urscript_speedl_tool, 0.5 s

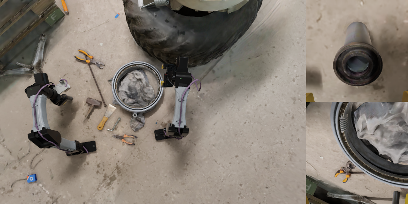R 48 1086 240, -46 85 27, -4 28 -96, 68. L -581 1212 136, 0 100 -2, 71 -1 -70, 61. Camera 1361, -1 100 8, 100 1 0

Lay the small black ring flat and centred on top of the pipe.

speedl(in_tool([0.000, 0.000, 0.000, 0.00, 0.00, 0.00]), a=5) # right
rq_move(70) # right
speedl(in_tool([0.000, 0.001, 0.000, 0.00, 0.00, 0.00]), a=5) # left
rq_move(87) # left
